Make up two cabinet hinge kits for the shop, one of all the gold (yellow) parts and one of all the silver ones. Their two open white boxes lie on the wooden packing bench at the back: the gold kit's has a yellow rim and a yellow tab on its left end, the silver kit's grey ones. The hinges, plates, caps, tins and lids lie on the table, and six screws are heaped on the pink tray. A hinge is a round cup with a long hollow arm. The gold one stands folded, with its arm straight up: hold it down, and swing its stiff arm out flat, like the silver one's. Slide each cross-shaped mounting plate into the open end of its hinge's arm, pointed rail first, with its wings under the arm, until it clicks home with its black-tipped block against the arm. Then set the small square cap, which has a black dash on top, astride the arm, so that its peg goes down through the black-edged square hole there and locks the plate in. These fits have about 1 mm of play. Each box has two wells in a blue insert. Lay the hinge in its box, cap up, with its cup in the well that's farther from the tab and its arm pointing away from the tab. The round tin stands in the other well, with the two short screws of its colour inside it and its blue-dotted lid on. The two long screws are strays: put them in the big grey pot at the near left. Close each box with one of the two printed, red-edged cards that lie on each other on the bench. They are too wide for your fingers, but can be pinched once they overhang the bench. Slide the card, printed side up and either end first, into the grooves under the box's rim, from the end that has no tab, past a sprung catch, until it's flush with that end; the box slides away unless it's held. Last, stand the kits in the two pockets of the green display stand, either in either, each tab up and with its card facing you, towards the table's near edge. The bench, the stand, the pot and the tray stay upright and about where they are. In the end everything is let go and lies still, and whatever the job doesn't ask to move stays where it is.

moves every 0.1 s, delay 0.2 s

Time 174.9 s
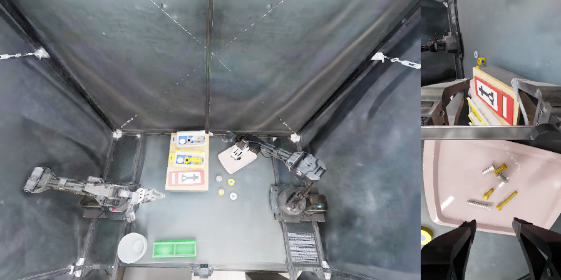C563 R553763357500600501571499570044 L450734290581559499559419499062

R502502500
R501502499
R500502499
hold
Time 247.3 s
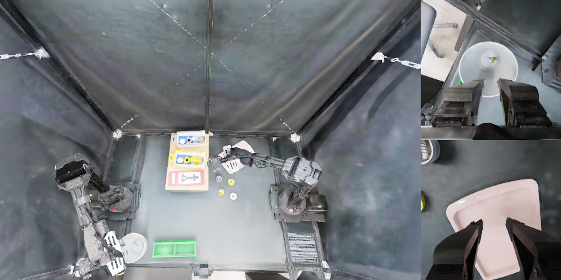C563 R536765350493598516467482593027 L413738235498600503548503412019

R505499518498482496500
R505499518497482497500
R504499518497481497500
R504499518497481498500
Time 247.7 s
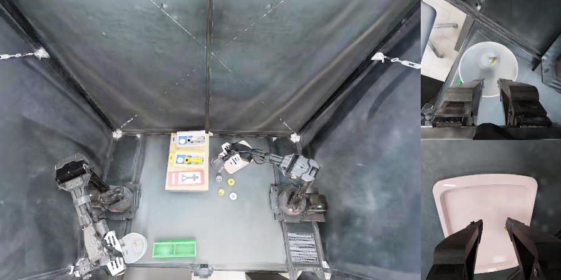C563 R539766356496599512443487581027 L413738235498600503548503412019

R505498518497481498500
R505499517497481498500
R505500517497482498500
R505500517497482498500
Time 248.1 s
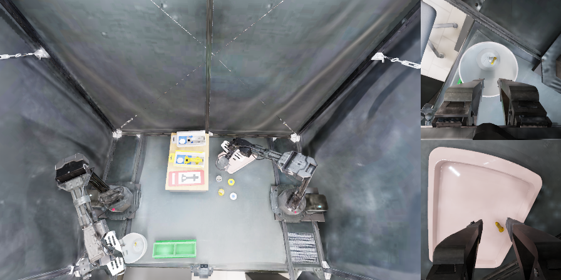C563 R541767361497600508423493563027 L413738235498600503548503412019

R504500516497483499500
R503499512497488500500
R502498510498491500500
R501498509498491500500
